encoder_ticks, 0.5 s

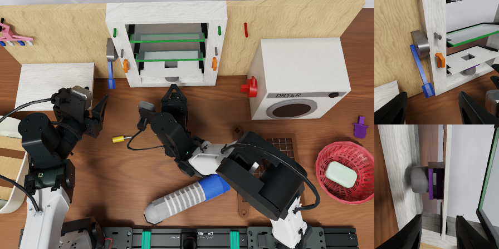R joints 52 117 51 44 46 -74, 391 43 110, 96 5 -26, 26 0 97, 32. L joints 12 56 25 12 32 13, 330 226 222, 90 -36 -26, -38 -92 -5, 50. Camera 13 8 914, 33 0 -94, 0 -100 0
2636,3375,2634,2547,2572,1210,32,2187,2685,2337,2186,2411,2195,50

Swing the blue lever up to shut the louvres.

2475,2947,2429,2332,2163,1563,32,1935,2926,2194,2608,1925,2010,50
